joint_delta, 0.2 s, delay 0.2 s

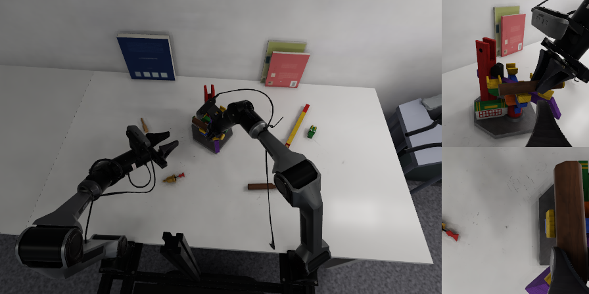R joints 32 119 -107 14 55 -31, 417 23 154, 26 42 -87, 85 -53 0, 22. L joints 2 72 -29 69 -51 -50, 312 146 240, 68 -71 -18, -72 -69 4, 40. Camera -125 -22 948, 51 1 -86, 5 -100 2

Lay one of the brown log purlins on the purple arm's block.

R499497529507469487478 L500500500500500500501
